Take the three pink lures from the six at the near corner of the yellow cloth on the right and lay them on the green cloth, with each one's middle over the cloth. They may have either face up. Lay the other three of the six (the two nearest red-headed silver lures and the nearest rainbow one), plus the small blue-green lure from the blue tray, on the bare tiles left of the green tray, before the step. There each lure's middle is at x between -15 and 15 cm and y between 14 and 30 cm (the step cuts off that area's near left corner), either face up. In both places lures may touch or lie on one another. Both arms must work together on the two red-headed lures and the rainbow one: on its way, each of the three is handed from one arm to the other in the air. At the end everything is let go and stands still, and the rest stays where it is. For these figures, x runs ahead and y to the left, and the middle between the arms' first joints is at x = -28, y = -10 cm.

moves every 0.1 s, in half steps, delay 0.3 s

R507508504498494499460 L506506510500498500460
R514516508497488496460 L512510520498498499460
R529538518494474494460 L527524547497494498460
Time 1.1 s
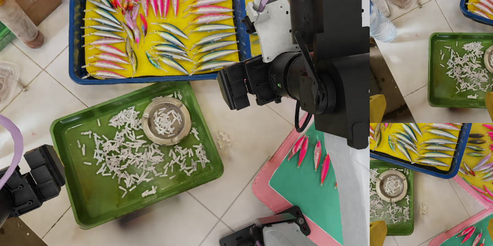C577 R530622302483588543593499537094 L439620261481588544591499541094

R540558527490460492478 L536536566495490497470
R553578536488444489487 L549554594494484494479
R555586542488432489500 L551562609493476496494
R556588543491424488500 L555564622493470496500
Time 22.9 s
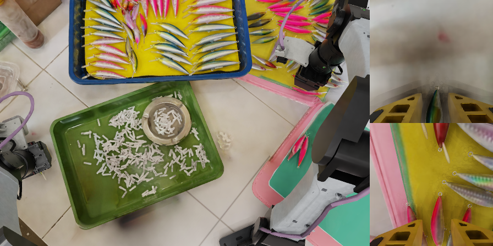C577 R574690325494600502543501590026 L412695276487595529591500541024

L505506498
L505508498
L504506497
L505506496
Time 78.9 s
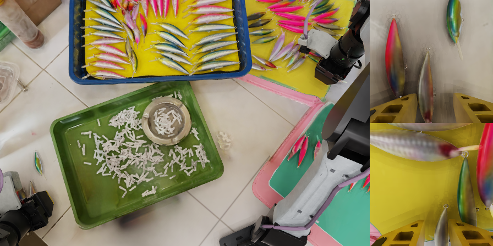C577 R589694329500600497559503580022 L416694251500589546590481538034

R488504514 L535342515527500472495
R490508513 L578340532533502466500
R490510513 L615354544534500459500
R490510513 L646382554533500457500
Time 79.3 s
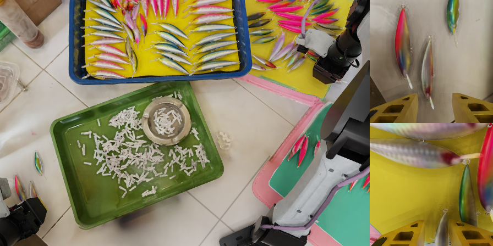C577 R588694330500600497559502581022 L417686247507589545586471542031

R490510513 L658398565533498457500
R490510513504504500478 L663410568533496457500
R490510513504504500478 L661418565530494455500
R487508507501502503490 L641420563531492458500
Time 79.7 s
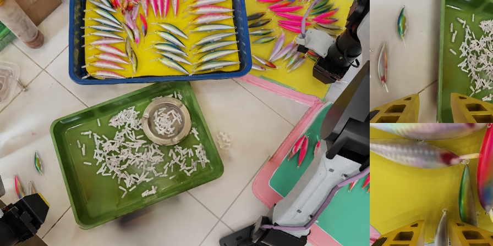C577 R588694330500600497559502581022 L430668251520581555580454538029

R487508507501502503490 L626426561530490459500
R488492505501502503490 L597446561525490468500
R486478504502502505490 L574462564523490476500
R486444501501502507490 L544478561518492485500
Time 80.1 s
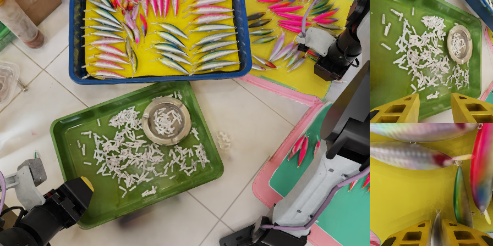C577 R588694331501600498560501580011 L455660259535570562570436532029

R485408498500504512490 L525484558517492491500
R466372488501506514490 L508478543517494498500
R444352469501508519490 L500474532515496502500
R403368437497510521490 L497474521514498503500
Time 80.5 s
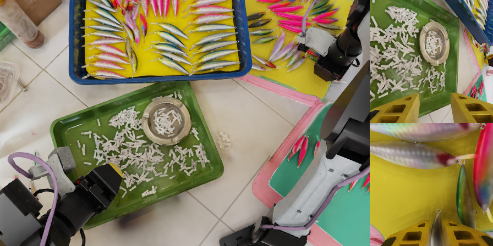C577 R588692330500600497560502580011 L467659266541563566561427532029

R367380421499510522490 L499474518513500505500
R344406415500510521490 L501476514511502504500
R336428416500510521490 L502478513511502504500
R341444423499514522490 L502478513511502504500
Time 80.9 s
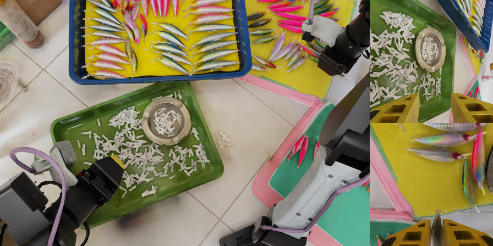C577 R581677327493600496562507578011 L467659269540561568558426532029

R347452429499518522490 L502478513511502504500
R345454437490526526490 L502478513511502504500
R342454439482530531490 L504478514511502504500
R338456442473534536490 L503478511511502504500
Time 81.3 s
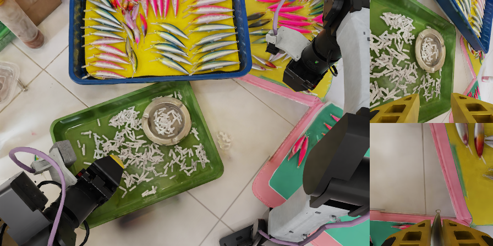C577 R556668313485599493562515577011 L467659269540561568558425533029

R336460436467536539490 L503480511511502504500
R334458433464538540490 L504480509510502503500
R333454434464538540490 L505480507510502503500
R332450436464538540490 L505482507509504505500
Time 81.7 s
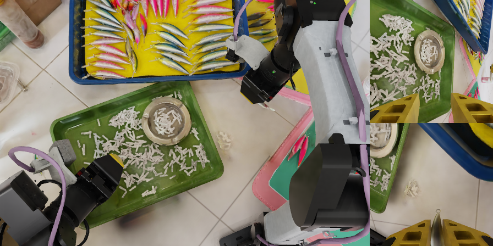C577 R532665305473595486566529570011 L467659270540561569558425532029

R331448442466540541490 L505482507509504505500
R332450448468540542490 L505482507509504505500
R334448453467538543490 L503482506509504505500
R350454465473534540490 L503482506509504505500
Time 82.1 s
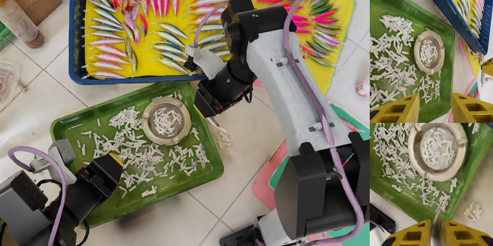C577 R507663294457586473568551553011 L467659270540560569558425532029

R367460476478530536490 L503482506509504505500
R389472486490524526490 L503482506509504505500
R403480494498516520490 L503482506509504505500
R419482498506512515490 L503482506509504505500
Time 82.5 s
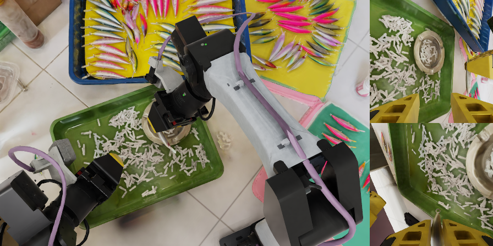C577 R484662285442574466567567532011 L467659270540560569558425532029

R432482503507508513490 L503482506509502505500
R455482507506508510490 L502484505508502502500
R474480510506506510490 L500488504
R485482510505504507490 L501494503
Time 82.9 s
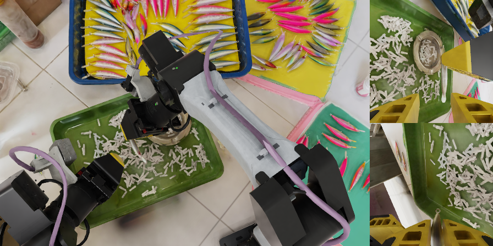C577 R471664282437570467566571525011 L468658270540560569559425531029

R489482508505502507490 L501494503
R490482506505502507490 L501494503
R490482506505500507490 L501494503
R491482504505500507490 L501494503
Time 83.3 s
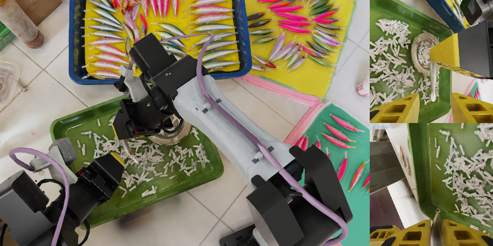C577 R468664282436570468566571524011 L468657270539559570560426529029

R491482504505500507490 L501494503
R491482504505500507490 L501494503
R491482504505500507490 L501494503
R491482504505500507490 L499496502
R491482504505500507490
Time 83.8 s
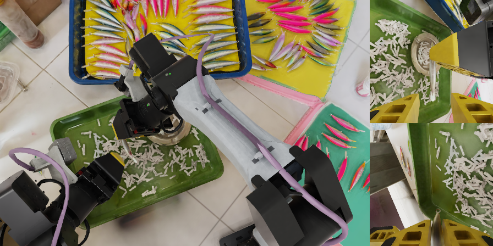C577 R468664282436570469566572523011 L468657270539559570560426529029

R492484502503500506490
R493484501504500505490
R496484500
R497484498
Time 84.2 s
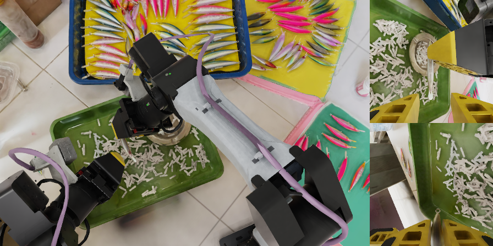C577 R468664283435569469566572524011 L468657270540558571560425528029

R497486498
R497486498
R497486498
R497486498
R497486498
R497486498
R497486498
R498486499
R498488499
R498490499
R498492499
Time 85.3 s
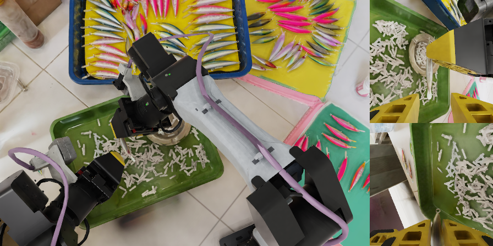C577 R467663283434569470565572524011 L468657271540558571560425528029

R497492501
R498492499 L505512512
R498492499 L509524521
R498492499 L513536530
R498492499 L515546531
R498492499 L513550530495494502500
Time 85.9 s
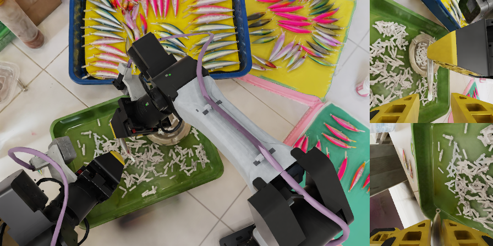C577 R467663283434569470565572524011 L468656272540558571560425527029

R498492499 L508544530496492503500
R500494500 L501534523498492503500
L497528514498490503500
L493524508497492505500
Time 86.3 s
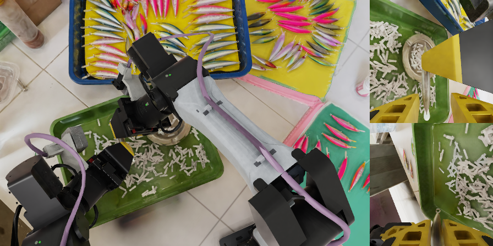C577 R467663283434569470565572525011 L472661277543557570560424525029

L493520505497492505500
R502498497 L492518502497494505471
R502500497 L492518502498494503471
R502500497 L497514501499496502489
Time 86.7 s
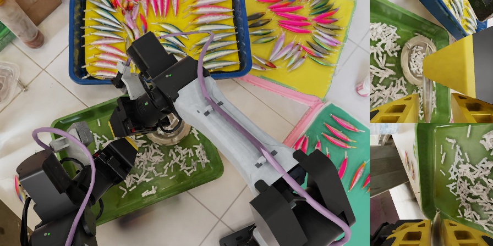C577 R467662283433569472564573526011 L473663279543557570560424526029

R500500496 L499510502499498502494
R500500496 L499510502499498502494
R500500496 L499510502499498502494
R500500496 L499510502
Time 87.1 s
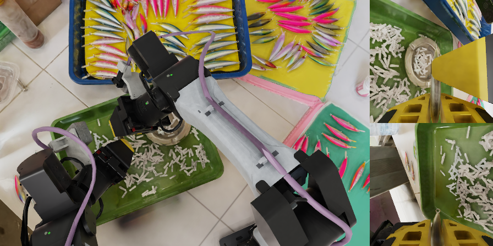C577 R467662284433569472564573526011 L472664279541558570560425527007

R500500496 L499510502
R500500496 L499510502
R498500495 L499510502
R499500493 L498510499
R499500493 L498508499
R498498492 L498508499
R498498492 L497508498
R498498492495498502514 L497508498
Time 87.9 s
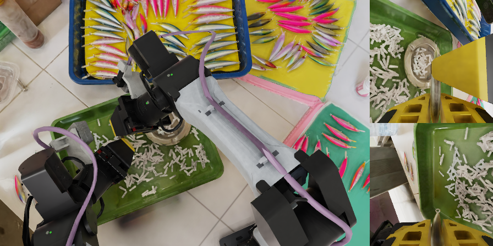C577 R467662284433569473564572526011 L472664279541558571560425527007

R498498492495498502512 L497508498
R499498493495498502510 L497508498
R500496500 L498506495
R512490507504500497500 L485506485495498504494
R526484515508502493500 L473508478492498510494
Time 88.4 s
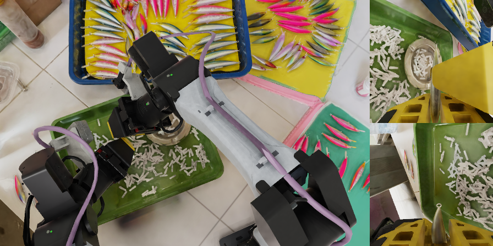C577 R467662283434569471564572525022 L472664280540558571560425527007

R553474525517504486500 L446512456488500518494
R575466535525508480500 L423514441483502527494
R604460547534510471500 L398514420477506537494
R624460549541512463500 L388518405472510546494
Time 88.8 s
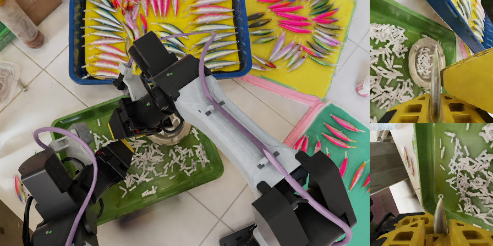C577 R469661282435570469565572524022 L470666278539560570562427529007

R625468542538510461500 L385526390467514548494
R622476536536508460500 L389530383464518549494
R600488530528506465500 L396532387462520548494
R583494528524504470500 L402532393462520548494
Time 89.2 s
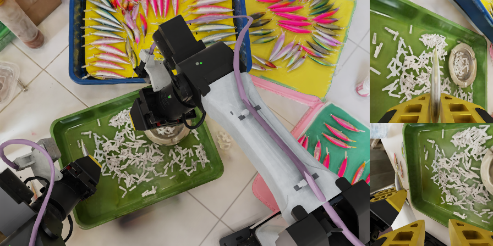C577 R482653287441579483573561529022 L451667269523572566572442538007

R555500521517502477500 L426538415469520540494
R534502521513502484500 L443544434474516531494
R522502519510502490500 L464550454482514520494
R516500520511502492500 L476560466490510510494
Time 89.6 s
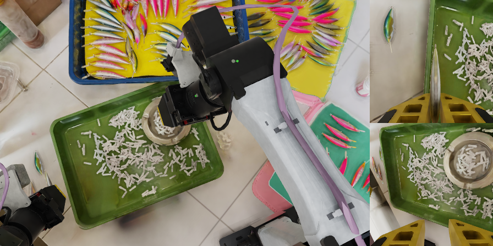C577 R495649289451587494581548533022 L433673253506585552584468543007

R513500521510502494500 L490566474494506503494
R513498521510502494500 L496566482497506501494
R511498522510502494500 L499556490
R511498522512502495500 L497550494
